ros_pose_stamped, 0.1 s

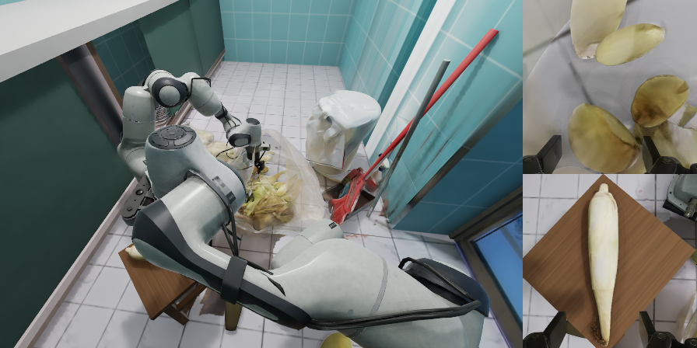R -181 -64 449, -12 23 -97, 89 45 0, 70. L 451 101 43, -2 -1 -100, -3 -100 1, 76. Camera -287 -389 983, 58 34 -74, 51 -86 0
right_pose: {position: {x: -0.1808, y: -0.0645, z: 0.4495}, orientation: {x: -0.520, y: -0.844, z: -0.070, w: 0.111}}
right_gripper: {position: 0.0697}
left_pose: {position: {x: 0.4510, y: 0.1006, z: 0.0427}, orientation: {x: 1.000, y: -0.013, z: -0.008, w: 0.004}}
left_gripper: {position: 0.0761}

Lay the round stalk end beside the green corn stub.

right_pose: {position: {x: -0.1808, y: -0.0643, z: 0.4497}, orientation: {x: -0.520, y: -0.844, z: -0.069, w: 0.111}}
right_gripper: {position: 0.0695}
left_pose: {position: {x: 0.4506, y: 0.0989, z: 0.0354}, orientation: {x: 1.000, y: -0.013, z: -0.002, w: 0.002}}
